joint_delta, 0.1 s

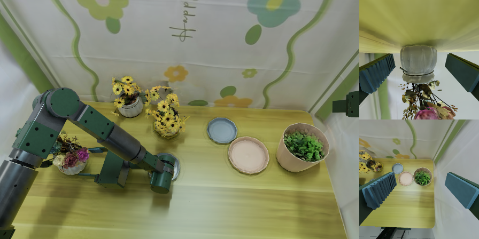R joints 92 113 -97 -109 36 -44 158, 386 -363 403, 56 2 -83, 4 -100 0, 86. L joints -11 104 49 -97 -105 108 -4, 386 304 34, 9 93 -35, -100 9 1, 86. Camera 64 -17 818, 55 3 -84, 6 -100 0

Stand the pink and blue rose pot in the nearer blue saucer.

L509475493482524511486499
